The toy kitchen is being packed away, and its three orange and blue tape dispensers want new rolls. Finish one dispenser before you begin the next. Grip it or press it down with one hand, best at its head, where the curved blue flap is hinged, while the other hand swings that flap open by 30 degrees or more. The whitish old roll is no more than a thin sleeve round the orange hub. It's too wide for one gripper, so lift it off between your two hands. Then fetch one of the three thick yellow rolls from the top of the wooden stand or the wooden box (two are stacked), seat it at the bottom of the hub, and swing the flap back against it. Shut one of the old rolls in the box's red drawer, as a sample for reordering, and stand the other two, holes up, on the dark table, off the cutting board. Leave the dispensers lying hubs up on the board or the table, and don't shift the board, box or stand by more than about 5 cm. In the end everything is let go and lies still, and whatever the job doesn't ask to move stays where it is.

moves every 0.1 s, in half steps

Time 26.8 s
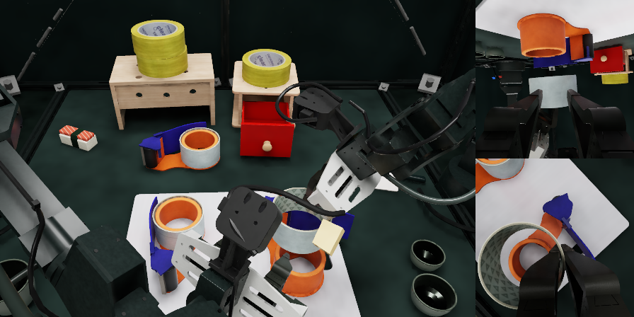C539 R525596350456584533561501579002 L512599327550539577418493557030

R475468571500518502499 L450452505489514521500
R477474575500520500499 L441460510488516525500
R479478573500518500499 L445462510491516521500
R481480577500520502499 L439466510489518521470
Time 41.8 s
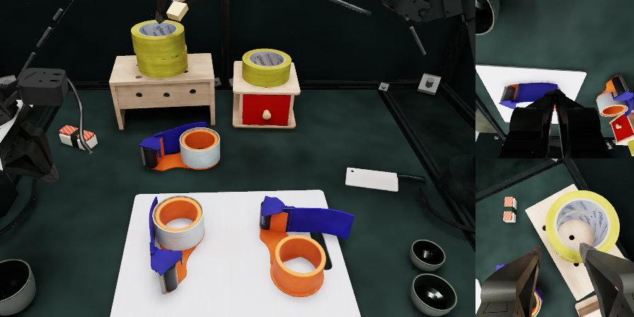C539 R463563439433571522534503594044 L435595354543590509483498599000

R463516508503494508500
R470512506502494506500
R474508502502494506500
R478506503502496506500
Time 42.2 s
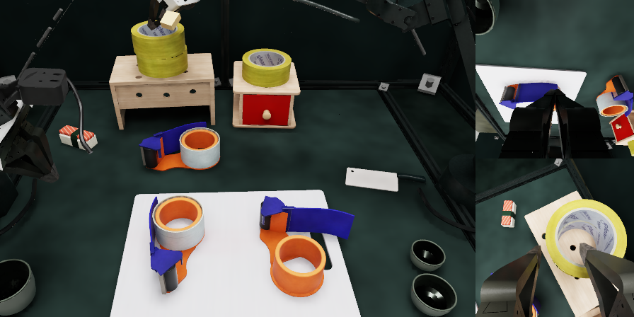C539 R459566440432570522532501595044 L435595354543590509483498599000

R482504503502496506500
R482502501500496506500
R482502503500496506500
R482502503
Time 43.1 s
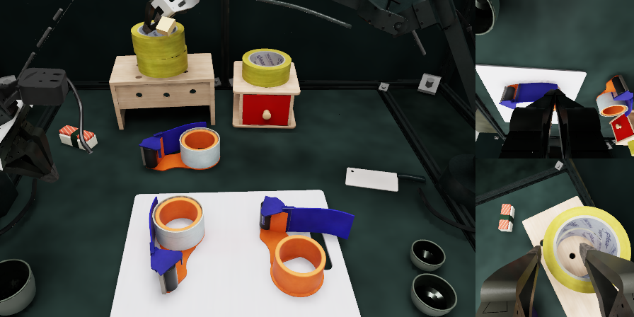C539 R456568442430568521530501595044 L435595354543590509483498599000

R494492494
R496492496
R498494496
R498496498
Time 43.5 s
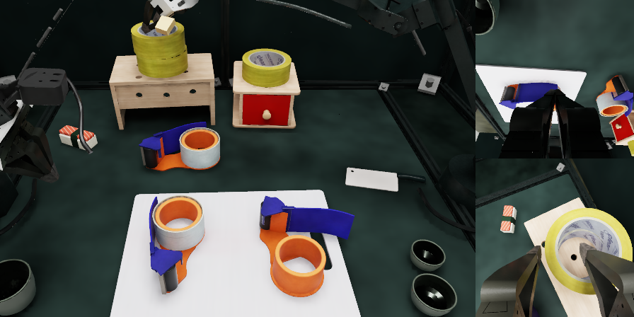C539 R455568441429567521529502596044 L435595354543590509483498599000

R498496498
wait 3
R499500490
R495504480
R487522483
R477542484
R481548489
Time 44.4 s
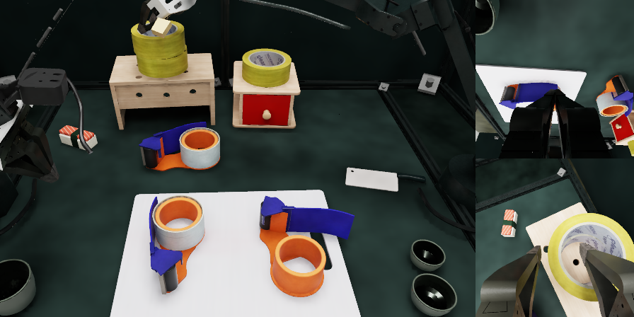C539 R454568441428566522529501596044 L435595354543590509483498599000

R486550493
R493538490
R495530490
R497522490
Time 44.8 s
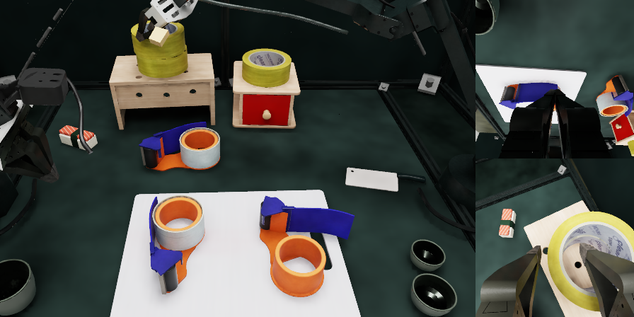C539 R452572441428566522530501596044 L435595354543590509483498599000

R497522490
R499518490
R499516490
R499514490498500498460
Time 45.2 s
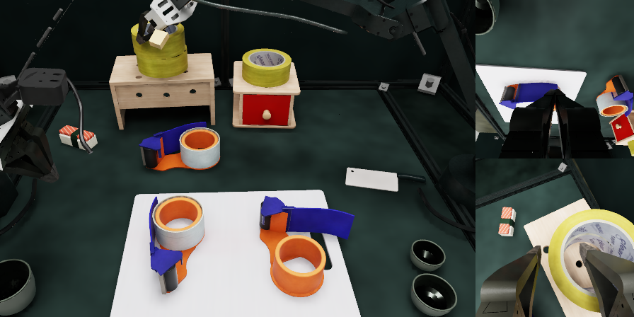C539 R452574441429567521530501596037 L435595354543590509483498599000

R499512492498500498460
R498506496500500498470
R500504500500500498483
R500500500500500500483
R500502498500500500483
R508478495
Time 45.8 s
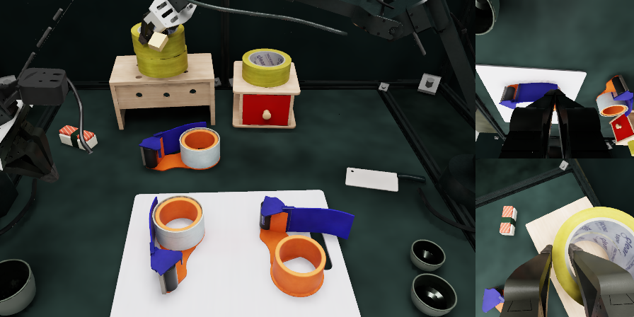C539 R452574440429567521530502595019 L435595354543590509483498599000

R519454491
R530446466500498498490
R538442444500498500490
R541436424502496502490
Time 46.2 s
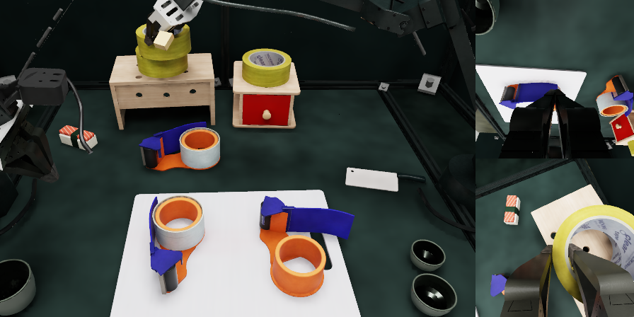C539 R456573434433571519529502596018 L435595354543590509483498599000

R530444444
R526454446502498504490
R528464442502500502490
R531468430502498500490
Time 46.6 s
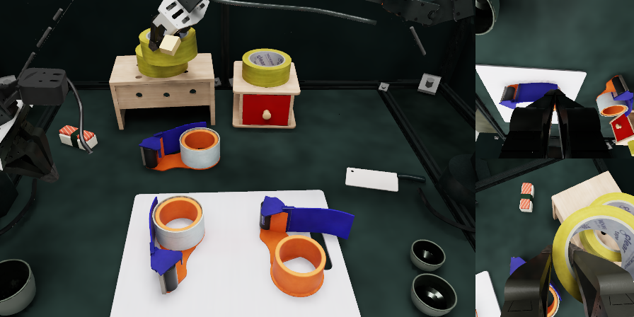C539 R460571423434573518528501596018 L435595354543590509483498599000

R522464443
R520470439504496502490
R526476440502498500490
R530478432502498500490
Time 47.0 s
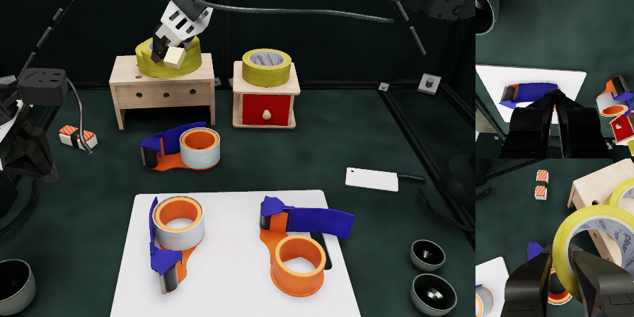C539 R463572411436575517526501597018 L435595354543590509483498599000

R524474445
R526478446504496502490
R532482444504498500490
R534484434504498500490
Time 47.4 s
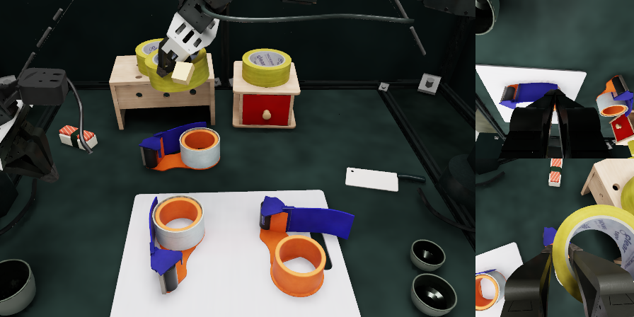C539 R468573400439577516525499597018 L435595354543590509483498599000

R526482446
R529484448504496500490
R535488448504496500490
R538490438504496500490
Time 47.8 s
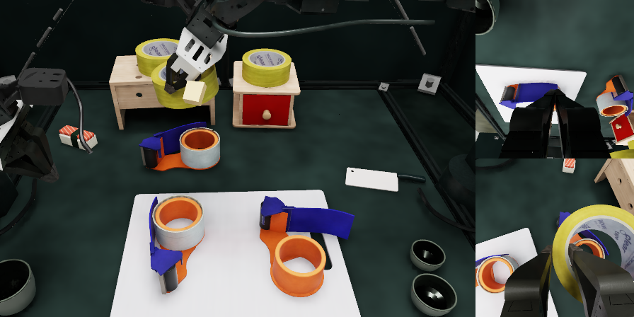C539 R472574389440579516522497597018 L435595354543590509483498599000

R529486450
R531490450506496500490
R537494450506498500490
R544498443506498500490
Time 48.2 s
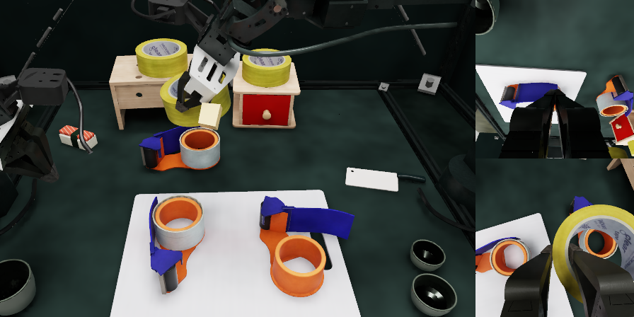C539 R478576379442580516520495598018 L435595354543590509483498599000

R533492454506496502490
R535496456506496500490
R541498455508496501490
R548502445508496501490
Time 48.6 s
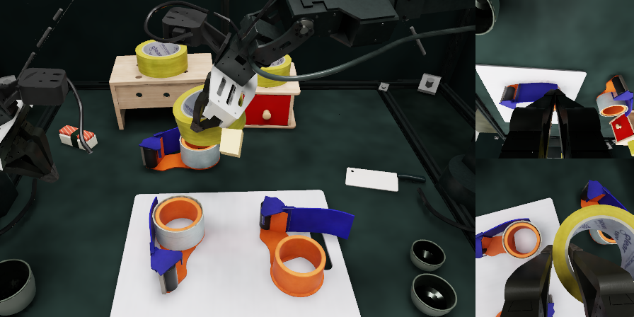C539 R485578369443580517518492598018 L435595354543590509483498599000

R535496458506496502490
R537498458506496502490
R543502461508496505490
R551504453510494505490
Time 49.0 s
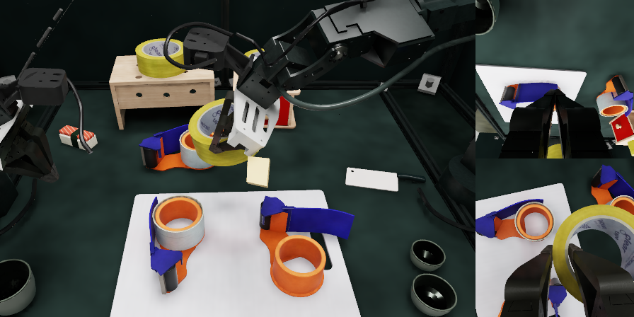C539 R492581359443580519516488598018 L435595354543590509483498599000

R537500460508494505490
R539502462508494505490
R544506465508494505490
R553508457510494507490
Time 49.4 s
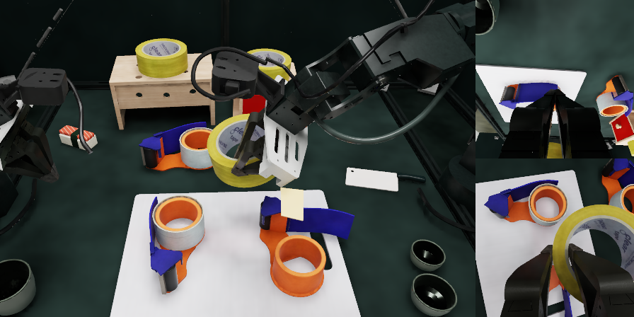C539 R500583350441579520512485598018 L435595354543590509483498599000

R539504462508494505490
R538506464508492507490
R544510467509492509490
R553512459511490509490
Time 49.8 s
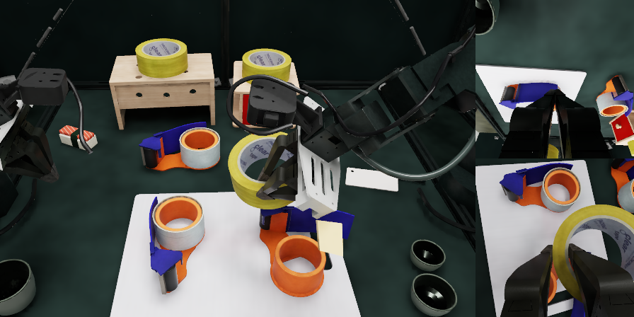C539 R508586342439576520509481598018 L435595354543590509483498599000

R540506465507492508490
R538508464507490508490
R540514465507490512490
R547518455509488515490
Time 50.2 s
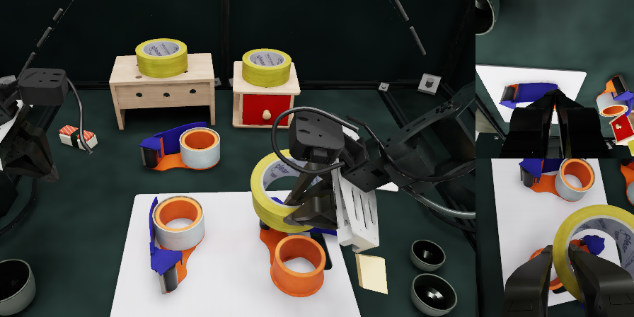C539 R516589334434573519504478598018 L435595354543590509483498599000

R537512462507488510490
R516518465507488508490
R500520468505492510490
R494526470505492508490
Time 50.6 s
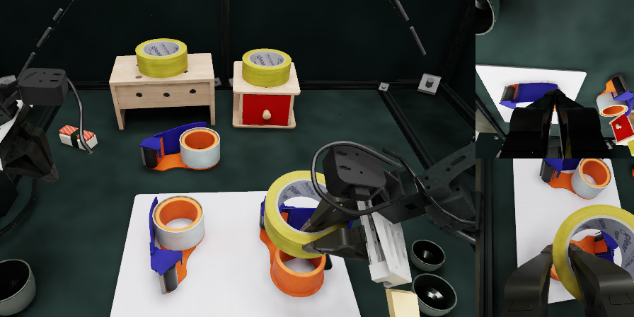C539 R520592326429569516499477597018 L435595354543590509483498599000

R498528468506490506490
R498524476506492506490
R495518488506496504490
R494518494
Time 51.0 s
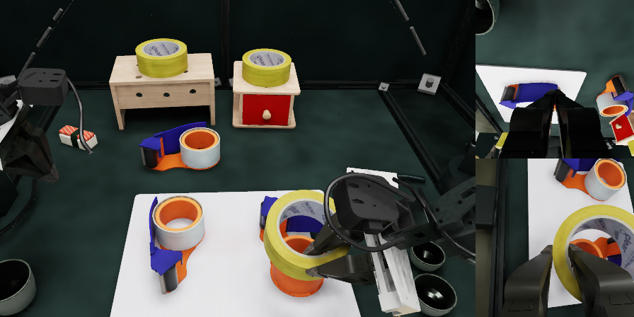C539 R521596321427567514496475597018 L435595354543590509483498599000

R494518502
R494518502
R494518502
R496520500
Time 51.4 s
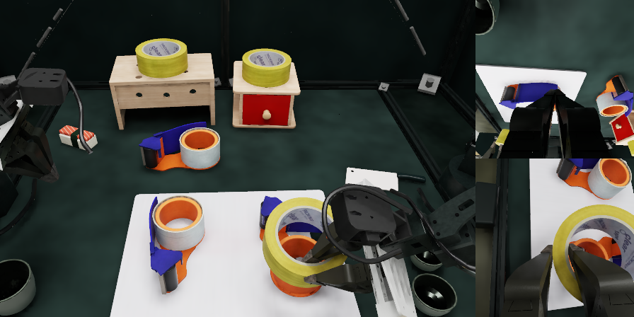C539 R521598320427567514496475597018 L435595354543590509483498599000

R496520500
R496514502
R496508504
R495504508
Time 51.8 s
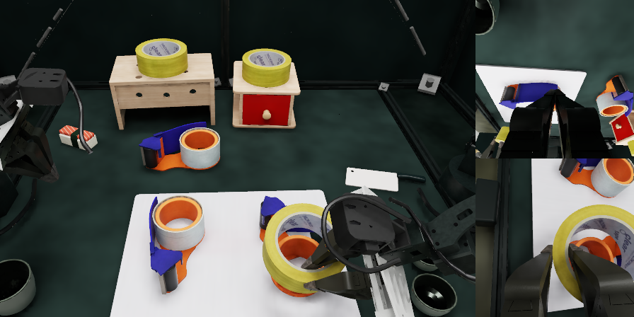C539 R521600320427567514496475597018 L435595354543590509483498599000

R495504508
R494502506
R495502508
R496500506
R496502506
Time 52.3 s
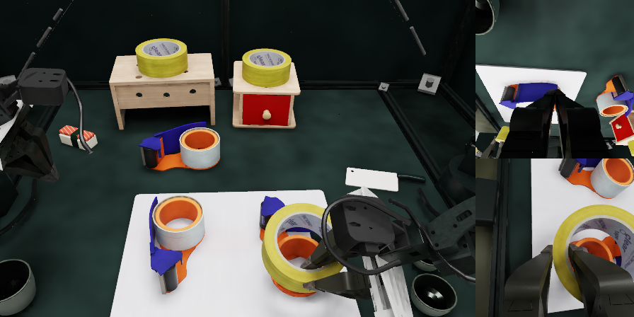C539 R520600320426566514496474596018 L435595354543590509483498599000

R496502506
R498502504
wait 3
R500506502
R504510502
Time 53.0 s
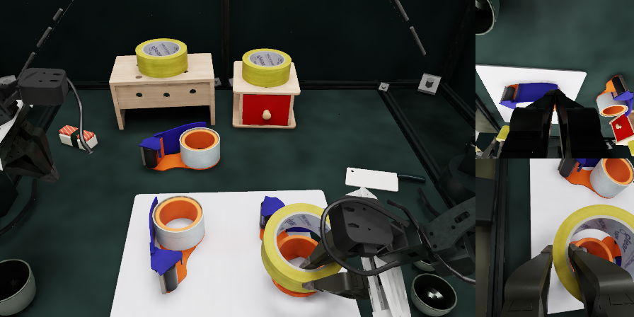C539 R520601320426566515496474596018 L435595354543590509483498599000

R504514500
R506514498
R506516496
R508518497
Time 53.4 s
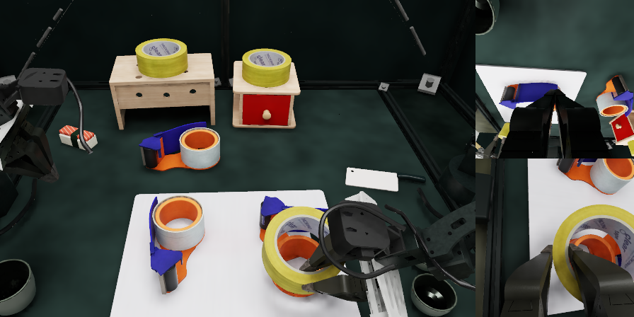C539 R521604321427566515497474597018 L435595354543590509483498599000

R506512496
R506506496
R504502496
R506500502
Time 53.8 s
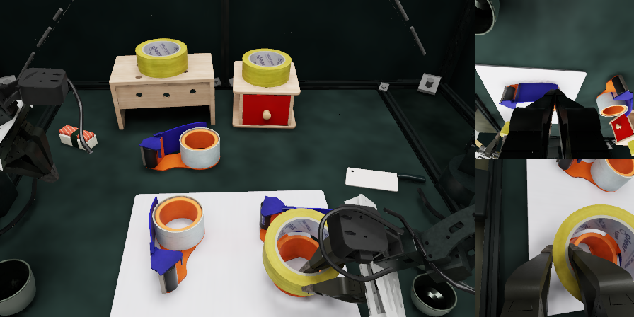C539 R521605322427566516497474596018 L435595354543590509483498599000

R506498506
R505496510
R503492512
R501490512
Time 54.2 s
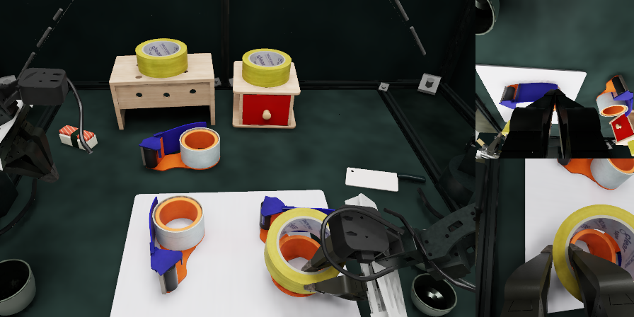C539 R522606323427566515495473596018 L435595354543590509483498599000

R499490514
R499490510
R499492510496502502490
R499492508494502502490
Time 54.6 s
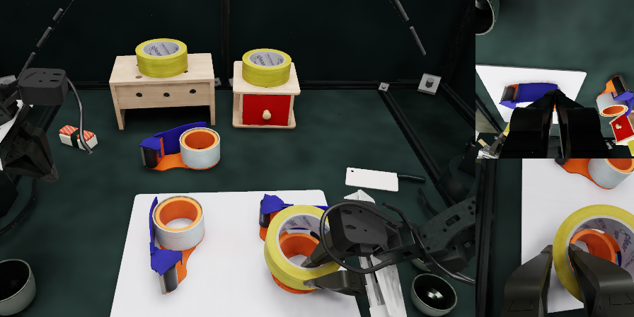C539 R522606324427566515495473596018 L435595354543590509483498599000

R499494508492500501490
R500496506490500501490
R500498506490500501490
R500498506492500501490
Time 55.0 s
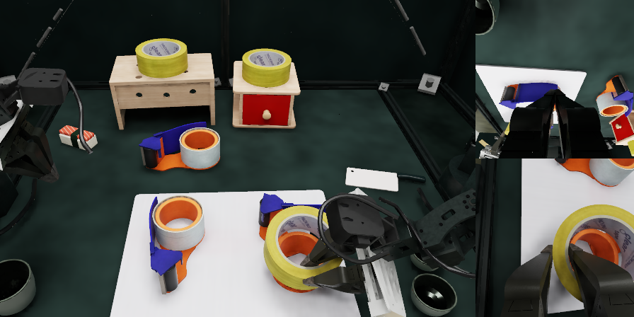C539 R522607325427567512495478597018 L435595354543590509483498599000

R500498504492500501490
R500500504490502501490
R500498504490500501490
R500496504482500501490
